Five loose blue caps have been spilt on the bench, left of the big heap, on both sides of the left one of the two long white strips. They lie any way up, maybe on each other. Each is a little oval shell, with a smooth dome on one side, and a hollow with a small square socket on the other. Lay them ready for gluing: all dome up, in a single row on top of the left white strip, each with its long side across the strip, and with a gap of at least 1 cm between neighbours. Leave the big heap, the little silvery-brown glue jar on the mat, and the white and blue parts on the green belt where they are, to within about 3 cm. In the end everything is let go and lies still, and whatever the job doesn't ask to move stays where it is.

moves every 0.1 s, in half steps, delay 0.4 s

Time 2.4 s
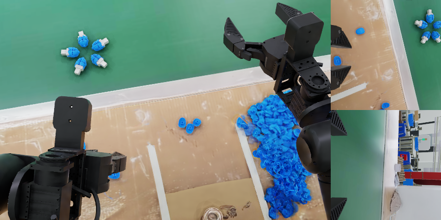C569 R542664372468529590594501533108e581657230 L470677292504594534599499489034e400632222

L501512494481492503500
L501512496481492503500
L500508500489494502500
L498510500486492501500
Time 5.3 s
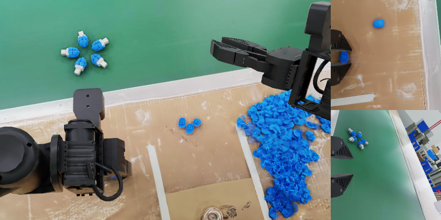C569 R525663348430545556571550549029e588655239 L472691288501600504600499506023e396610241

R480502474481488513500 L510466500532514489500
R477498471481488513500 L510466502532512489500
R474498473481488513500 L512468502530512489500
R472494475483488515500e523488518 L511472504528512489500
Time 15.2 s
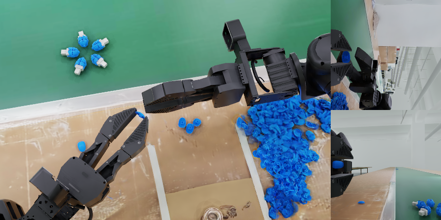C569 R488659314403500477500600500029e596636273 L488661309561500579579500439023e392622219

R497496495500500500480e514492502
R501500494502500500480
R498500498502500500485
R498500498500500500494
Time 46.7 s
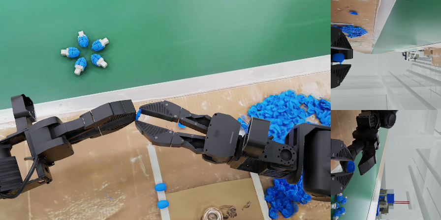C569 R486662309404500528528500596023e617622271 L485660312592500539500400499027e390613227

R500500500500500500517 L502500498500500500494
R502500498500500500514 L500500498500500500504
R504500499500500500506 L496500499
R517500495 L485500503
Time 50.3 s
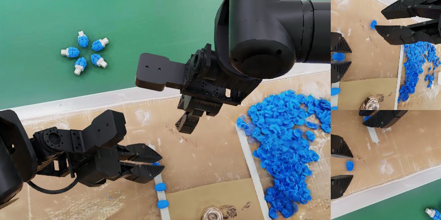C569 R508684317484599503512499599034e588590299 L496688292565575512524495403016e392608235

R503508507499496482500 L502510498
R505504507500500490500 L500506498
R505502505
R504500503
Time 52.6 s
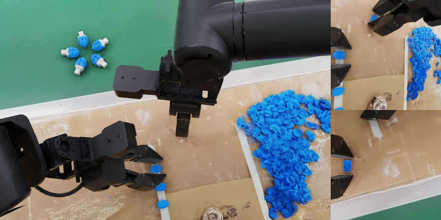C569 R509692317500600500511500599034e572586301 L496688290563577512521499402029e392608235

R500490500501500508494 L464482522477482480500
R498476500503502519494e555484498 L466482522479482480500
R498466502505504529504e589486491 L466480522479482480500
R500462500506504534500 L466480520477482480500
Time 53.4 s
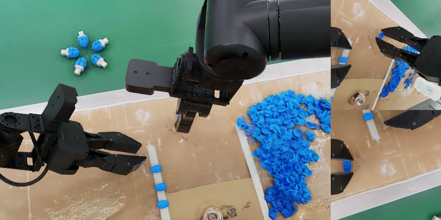C569 R508687317485599503512499599023e584584300 L486680296580559506534462414029e389607230

R491468484506504536500 L466478520477482480500
R489468482506504536500 L466478520477482480500
R487470481506504538500 L470474521479482480500e499510492
R485472479504504537500e560534446 L470476521479484480500
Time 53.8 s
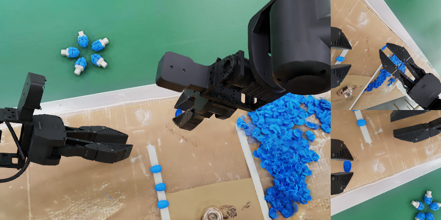C569 R506679317460591509515496599023e605586293 L480675299588547507536443426029e389607228

R486478477504504535500 L474470522478484478500
R481476478506504536500 L475470524477482480500
R481480478504504535500 L488468524479484480500
R481484478504504533500 L495468526479484480500
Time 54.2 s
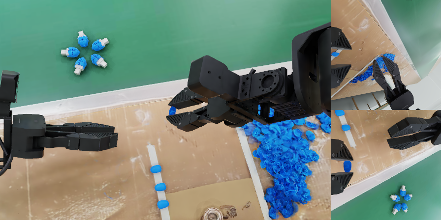C569 R502671315435574516519496598023e620591282 L473670303594533511533424444029e388608227

R479486480504504533500 L512474524477484480500
R476488484504504535500 L523480520477484480500
R490502488501502518500 L516488511488490488500
R488506490499502516500 L515494507490492488500
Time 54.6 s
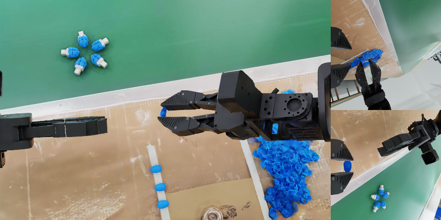C569 R498665312420556521522495597023e627596275 L471665307596522517527413460029e389609227

R478490496504502525500 L520490512486488485500
R483502491502502521500 L521494508486490487500
R487506494503502519500 L515494505488492488500
R484500497502502521500 L513494504488492486500
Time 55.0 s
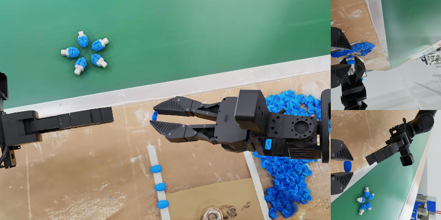C569 R494662310411538524525497597023e627602273 L474662310596513524520405475029e389611227

R486504498502502521500 L515496505486490485500
R492506497501502514500e487534494 L512498502491494492500
R492506501503502517500e481544491 L510498502490492490500
R487498504505504527500 L511494506485488483500
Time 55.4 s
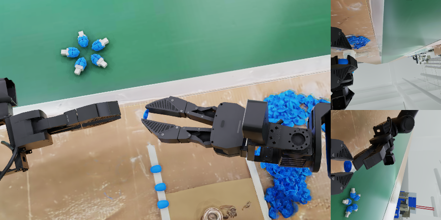C569 R490660309406522526526498596023e624608273 L478661312595507530512402486029e390613227

R490506500502502521500 L510500500486490487500
R496510497499500508500 L506500499495496495500
Le501508494
L497496504
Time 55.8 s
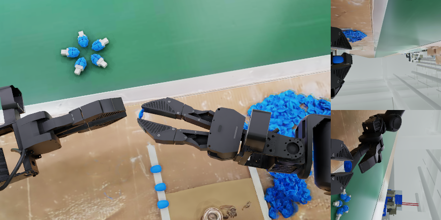C569 R488659309404506528528498596023e621615273 L480660313593502536503400495029e391615226

L497496504
L497496504
L500496502
L500496502
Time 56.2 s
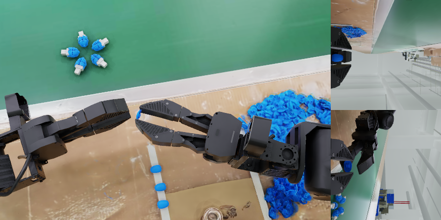C569 R487660309404500528528500596023e617621272 L481661313592500538500400500029e391616225

L497496504
L497496504
L497494504
L499494504
L499494504
L500494502
L500494502
L497494504
L497496504
L497496504
L497494504
L497494504
L497496504
L497496504
L497494504
L497494504
L497496504
L497496504
L506494499
L517494495
L519492493
L517494495
L511496498
L506496499
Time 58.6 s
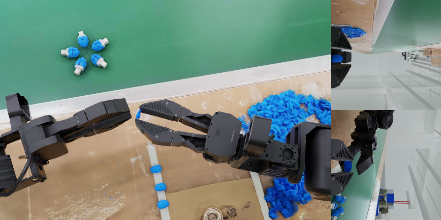C569 R487660309404500528528500596023e617621272 L482661313592500539500400500029e391617225

L504496501500500500480
L502494500500500500480
L500494502500500500485
L500496502500500500495
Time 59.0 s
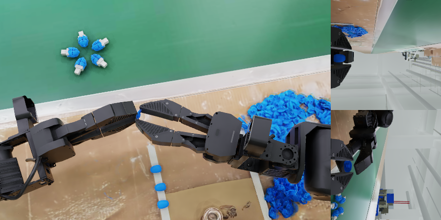C569 R487660309404500528528500596023e617621272 L485661311592500539500400500029e391617224

R500498500500500500517 L500496502500500500495
R500498500500500500517 L500496500502500500494
R502498500500500500513 L498496502502500500504
R504500501500500500505 L495496503
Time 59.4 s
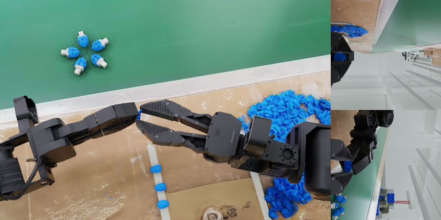C569 R487660309404501529529500596023e617621272 L486660311592500539500400500016e391617224

R517500497 L483496507
R528502493 L472494511
R535508498498498487500 L483502507513506508500
R534508504496496477500 L498512500523514518500
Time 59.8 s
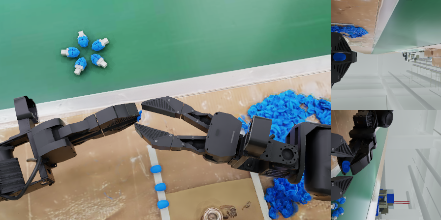C569 R487660309404500528528500596038e618620272 L486661311592500538500400500016e391617224

R536498514497496473500 L509510497527516521500
R534496512495496473500 L506510499527516521500
R536496513494496475500 L507510497527516521500
R534496512496494475500 L509510497526516523500
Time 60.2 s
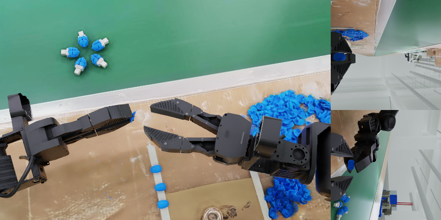C569 R493661309404508527527500596038e623615270 L483663311594504533507401493016e391617226

R536498514496494475500 L511508496527516521500
R534494516496496475500 L513506494527516521500
R534494516497496473500 L514508492525516521500
R534492516498494475500 L514508492525516521500
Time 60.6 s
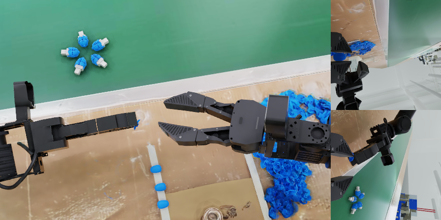C569 R500662310407528522523500597038e630604268 L485668309596515523521406473016e392616229

R533492518498494475500 L514508492527518521500
R536496516497496473500 L514508492527518521500
R528492515496496475500 L515506495527518521500e501502504
R524492514498494475500 L516508493527518521500e502502502
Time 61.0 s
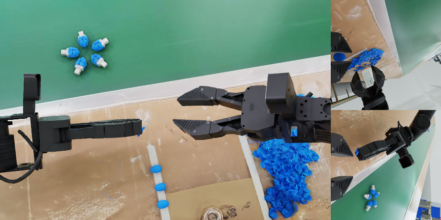C569 R506662312412544517519500598038e634597266 L487671307595526516530416456016e392615231

R520494512498494475500 L516506493527516521500
R517494509496494475500 L514510492525516521500
R507494505499496486500 L513508494525518521500
R499492508 L512510492527518521500
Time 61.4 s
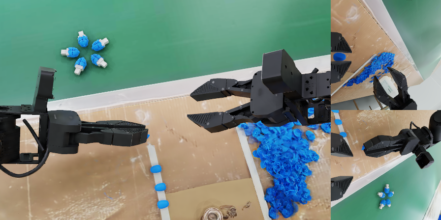C569 R512662314421561512515500599038e635592266 L489675304591540509536432437016e393614232

L514510492527518521500
L512512492527518521500
R504502503 L511512494527518521500
R504502503 L511514494525518521500
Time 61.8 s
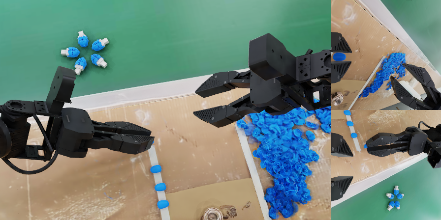C569 R515662315430571508511500599038e633589270 L492679303584553507537451421016e393613234

L509514495525518521500
L509514497525516521500
L506506499514510513500
L507502497512510510500
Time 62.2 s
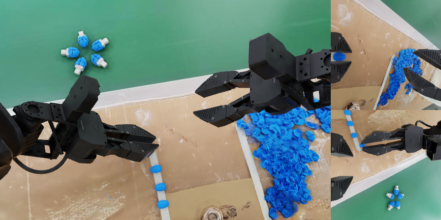C569 R515662315430571508511500599038e632589270 L493684301574567508532476408016e393612236

L500506502516510513500
L504508499516512513500e504506503
L504504501511508508500e504508501
L507502497
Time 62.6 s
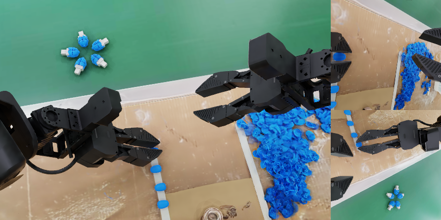C569 R515662315430571508511500599038e632589270 L494687300567573510526490404016e394611238

L502506500
L502506500
hold
hold
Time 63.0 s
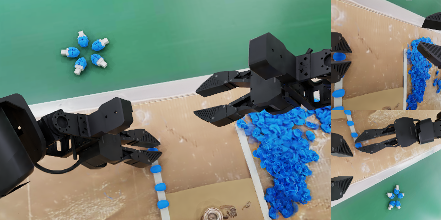C569 R515662316430571508512500599038e633589270 L494689300562577513520500402016e395612238

L501498504
hold
hold
hold
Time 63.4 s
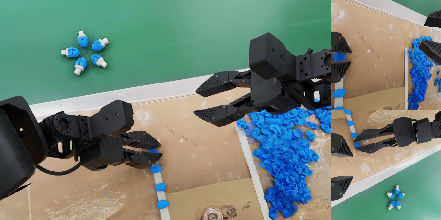C569 R515662316430571508512500599038e633589270 L494690300562577513520500402016e395612238

hold
L500498502500500500514
L500498500500500500511
L500496500500500500508
L500494500
L500482500
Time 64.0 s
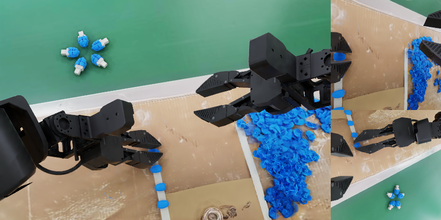C569 R515662316430571508512500599038e633589270 L495690300562577513520500402017e395613238

L500470500
L476446500500492498500
L454430496500484498500
L437428501502480500534
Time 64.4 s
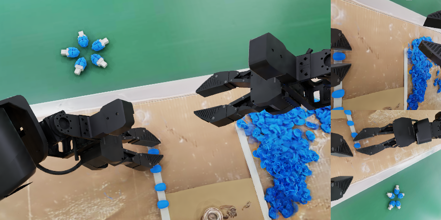C569 R515662316430571508512500599038e633589270 L495690300562577513520500402026e395612238

L437432499502482500534
L429438500504482501525
L427442501502482500509
L424446503502482502500
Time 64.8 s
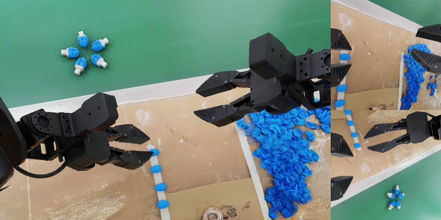C569 R515662316430571508512500599038e633589270 L488680299562577517528498404030e390607232

L424446503502482502500
L455466500502488500500
L487486502
L502496498
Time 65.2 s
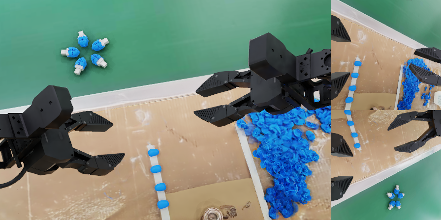C569 R515662316430571508512500599038e633589270 L473668299559577525541499409059e384599220

L502498498
hold
hold
hold
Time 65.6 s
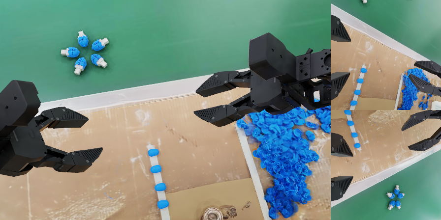C569 R515662316430571508512500599038e633589270 L466663299556577530547500412059e382595213

hold
hold
hold
hold
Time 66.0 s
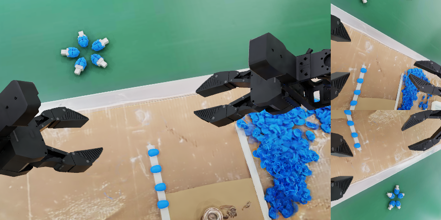C569 R515662316430571508512500599038e633589270 L466663299556577530547500412059e382595213

hold
hold
hold
hold
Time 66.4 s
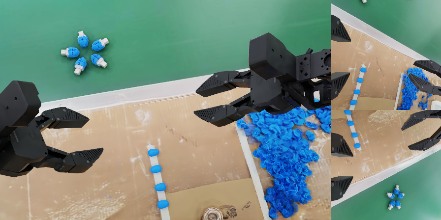C569 R515662316430571508512500599038e633589270 L466663299556577530547500412059e382595213

done
